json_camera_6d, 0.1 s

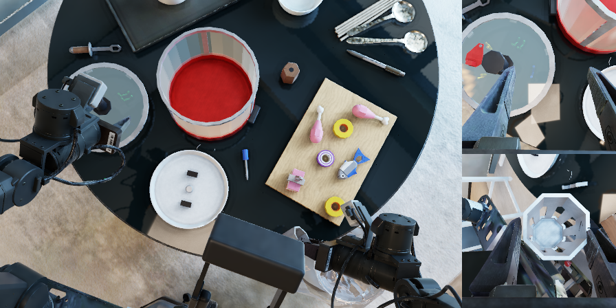R 131 169 807, -79 -19 58, 58 8 81, 50. L -224 -76 781, 27 -45 85, 91 42 -7, 64. Camera 960, 0 -16 -99
{"right": {"position": [0.131, 0.169, 0.807], "rotation": [0.202, -0.979, -0.042, 0.577, 0.084, 0.812], "gripper": 0.050}, "left": {"position": [-0.224, -0.076, 0.781], "rotation": [0.323, -0.787, -0.526, 0.906, 0.418, -0.070], "gripper": 0.064}}

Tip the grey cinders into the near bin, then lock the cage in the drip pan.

{"right": {"position": [0.100, 0.153, 0.801], "rotation": [0.068, -0.983, -0.168, 0.588, -0.097, 0.803], "gripper": 0.024}, "left": {"position": [-0.224, -0.076, 0.781], "rotation": [0.323, -0.787, -0.525, 0.905, 0.419, -0.072], "gripper": 0.065}}
